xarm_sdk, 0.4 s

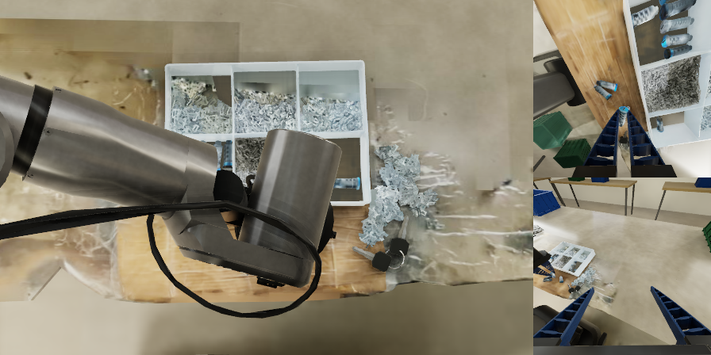R 241 -413 239, 75 31 -59, 39 -92 0, 101. L 248 -26 48, -1 0 -100, 98 -21 -1, 13. Camera 190 -2 893, 15 0 -99, 2 -100 0
right.set_servo_cartesian([241.2, -413.0, 239.1, 179.9, -54.0, 22.9])
right.set_gripper_position(850)
left.set_servo_cartesian([248.2, -26.2, 48.3, -179.6, 0.0, 77.8])
left.set_gripper_position(108)

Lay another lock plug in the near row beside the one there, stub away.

left.set_servo_cartesian([250.9, -24.1, 68.6, -180.0, 0.2, 82.4])
left.set_gripper_position(0)
